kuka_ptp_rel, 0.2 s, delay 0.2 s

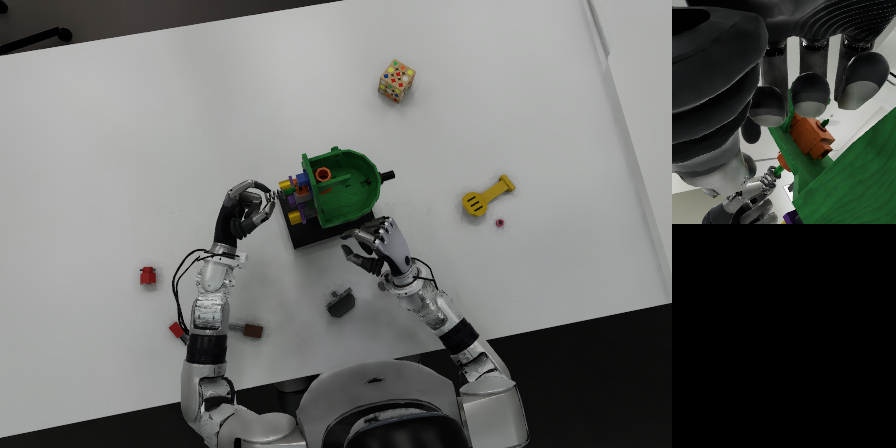R joints 2 -22 26 -6 -37 -24 -29, 275 1 157, 36 93 -12, -58 13 -80, 16, tips -7 -84 130, -9 -113 131, 2 -77 89, 16 -82 84, 33 -86 75. L joints -14 37 -14 2 -41 3 -8, 364 109 183, 17 -96 22, 99 17 -1, 16, tips -4 81 132, -6 110 131, 3 80 84, 18 83 80, 32 84 73. Camera 136 38 864, 24 -4 -97, -17 -99 0

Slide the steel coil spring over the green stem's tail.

R: GRIP(18.4)
L: PTP_REL {A1 -0.05, A2 -0.08, A3 -0.08, A4 -0.09, A5 0.06, A6 0.12, A7 0.17}
L: GRIP(0.5)
